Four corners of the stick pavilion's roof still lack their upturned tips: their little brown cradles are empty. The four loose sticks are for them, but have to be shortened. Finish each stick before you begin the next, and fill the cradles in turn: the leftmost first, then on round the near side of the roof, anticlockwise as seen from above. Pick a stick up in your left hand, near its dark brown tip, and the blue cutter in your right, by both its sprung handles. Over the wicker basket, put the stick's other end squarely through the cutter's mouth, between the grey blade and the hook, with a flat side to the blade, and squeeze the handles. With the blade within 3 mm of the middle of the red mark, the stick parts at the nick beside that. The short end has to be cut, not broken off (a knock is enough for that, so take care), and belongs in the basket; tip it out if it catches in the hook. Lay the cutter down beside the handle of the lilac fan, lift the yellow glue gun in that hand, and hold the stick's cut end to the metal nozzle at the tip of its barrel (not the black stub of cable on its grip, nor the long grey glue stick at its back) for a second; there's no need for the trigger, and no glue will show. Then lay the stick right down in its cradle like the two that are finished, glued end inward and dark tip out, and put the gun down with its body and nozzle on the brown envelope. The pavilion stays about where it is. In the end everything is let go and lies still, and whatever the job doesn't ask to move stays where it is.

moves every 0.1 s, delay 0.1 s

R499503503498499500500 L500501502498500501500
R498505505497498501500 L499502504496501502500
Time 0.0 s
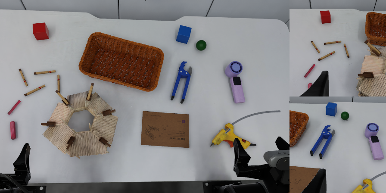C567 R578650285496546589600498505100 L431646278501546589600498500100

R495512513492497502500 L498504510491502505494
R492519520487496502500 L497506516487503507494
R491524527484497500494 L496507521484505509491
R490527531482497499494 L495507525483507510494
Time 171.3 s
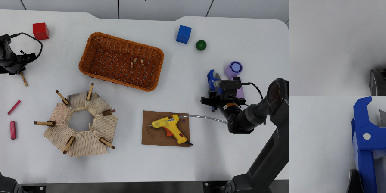C567 R585721348498564577600501502045 L397717364489597520587500550006

R496475495499499499500 L507476499501502501495
R492464493499498499500 L513463501503504502495
R479459496497495497500 L527456506507508504495
R468459499494492496500 L540457508510512506495
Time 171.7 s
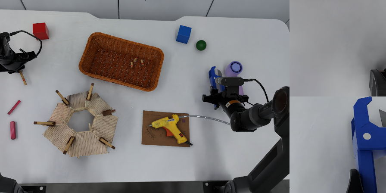C567 R583710347498564577600498505045 L400709364488597522588500548006

R461469503492491496500 L545466509511513506494
R461477507492490497500 L543473510512513506494
R461482509493491498500 L540477511512513505494
R473487507495494498500 L528482509509509503494
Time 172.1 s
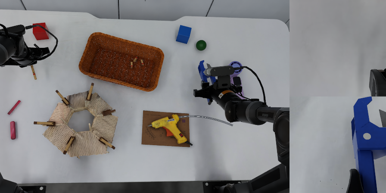C567 R569702348492571570598495517045 L414702367486593533594502535006

R472487508495494500500 L528481510510510502494
R468486510493493502500 L531480510511510502494
R461484512492491503500 L538478511513512502494
R471487508494494502500 L530481509511510501494
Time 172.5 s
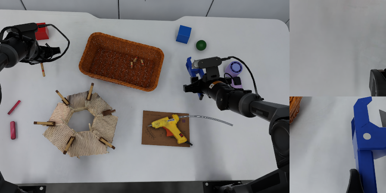C567 R559698351486576564597497525045 L424698370487590542597502525006

R471489507493494504500 L532480509511510500494
R468491508492494506500 L535478509512511499494
R462491510490492507500 L541476511513513499494
R460493508489491509500 L545475512514514498494
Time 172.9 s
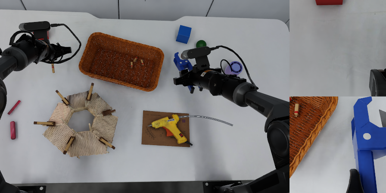C567 R548695354478580556595504532045 L434694372493585552599499515006

R461495507489490510500 L545475511514514497494
R463496506489490510500 L545475510514513496494
R464497506490490510500 L545474510513513495494
R465497505490490511500 L546474510513514495494
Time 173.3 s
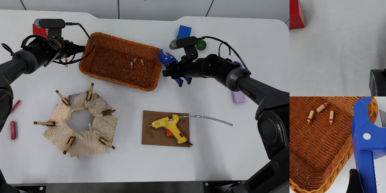C567 R536693356464583544590518539045 L447689376503578563600496501006

R466497505490489511500 L547473510513514494494
R468497504491489512500 L548472510513514494494
R469497504492489512500 L548471511513514493494
R471498504492490512500 L548472511512514493494
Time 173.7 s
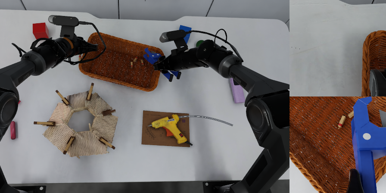C567 R525693358450581530582533547045 L461684379516570570599491486006

R472498505492490513500 L548475511511514492494
R473498505493490513500 L548477509510515492494
R474497504493489513500 L548478508510515492494
R477497503495490512500 L548478508509516492494
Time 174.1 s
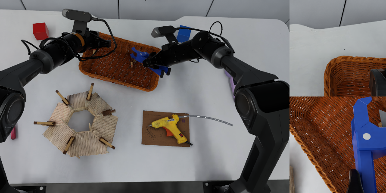C567 R515694360438576518572546552045 L474678383531560574595486471006

R480497502495491512500 L549477508509516492494
R482496502496492511500 L547478506508515492494
R489495501497494508500 L534483503506511494494
R493495500498496506500 L530486501506510495494
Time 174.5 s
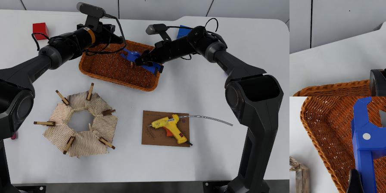C567 R509695361429570510562556555045 L487673386546551573588481457006

R495495500499496504500 L528488500506509495494
R496495500499497504500 L529488500506510495494
R496495499499497504500 L527487500505509496494
R497495499499498504500 L521488499504507496494
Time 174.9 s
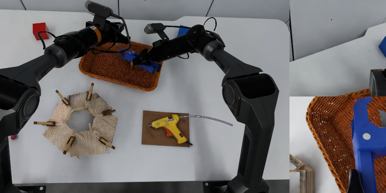C567 R507695361427568508560557556045 L493672387553547571584480450006

R499494499499498503500 L517491497504506497494
R500494499 L515494495504506497494
R500494498 L515495495504506497494
R501495498 L514495495503505497494
